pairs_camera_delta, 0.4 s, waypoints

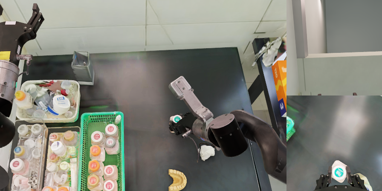R 106 76 881, -33 -6 94, 81 -52 26, 31. L -265 -177 607, 0 -91 42, 100 0 0, 71. Camera 897, 0 -44 -90

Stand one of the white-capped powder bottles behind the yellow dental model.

R: position x=-2 y=+3 z=+5 rotation rx=+0.0 ry=-0.2 rz=+0.0 grip=-31 | L: position x=-1 y=-1 z=+0 rotation rx=+0.1 ry=+0.0 rz=+0.0
